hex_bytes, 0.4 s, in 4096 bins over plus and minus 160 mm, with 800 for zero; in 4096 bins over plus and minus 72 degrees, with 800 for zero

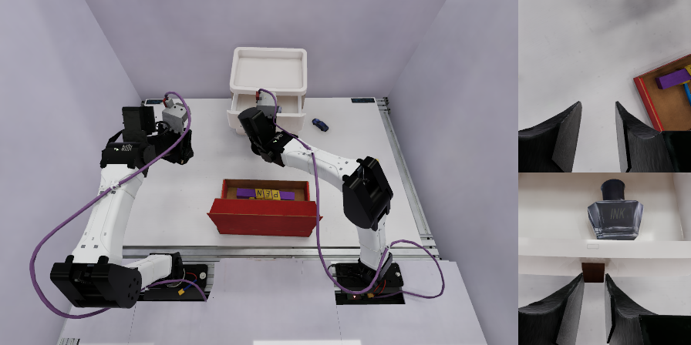R 12 658 576, 8 35 93, 100 0 -8, 20. L -229 610 438, 32 65 68, 91 0 -42, 35. Camera 853, -1 86 51, 100 2 0

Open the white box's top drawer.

7B57FF7507F87B87FFFFF80080080080080080094F
